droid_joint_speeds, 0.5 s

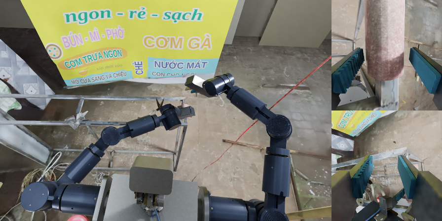R joints 18 85 150 54 129 -44 -134, 612 -128 1144, 40 43 -81, -5 -87 -49, 31. L joints -11 124 26 -29 -114 53 -73, 525 -123 992, 38 -37 -85, 9 -90 43, 56. Camera -82 -36 2047, 52 3 -85, 9 -100 2

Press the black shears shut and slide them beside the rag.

[0.00, 0.00, 0.00, 0.00, 0.00, 0.00, 0.00, 0.67, 0.01, 0.01, 0.00, 0.01, 0.00, 0.00, 0.01, 0.30]
